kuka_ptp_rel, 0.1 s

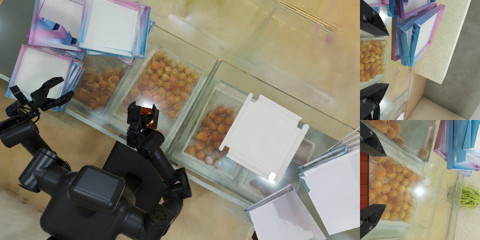R joints -20 -13 50 -117 -67 52 -68, 407 77 29, 67 22 -71, 31 -95 1, 91. L joints 13 2 63 -147 7 70 -81, 317 392 205, 87 -41 -28, -32 -89 33, 91. Camera 363 -149 1325, 4 2 -100, 47 -88 0

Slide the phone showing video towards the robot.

R: PTP_REL {A1 -0.24, A2 0.21, A3 0.02, A4 0.57, A5 0.13, A6 -0.04, A7 -0.02}
R: GRIP(85.0)
L: PTP_REL {A1 1.20, A2 -0.43, A3 0.44, A4 -0.25, A5 2.16, A6 0.41, A7 1.23}
L: GRIP(90.5)
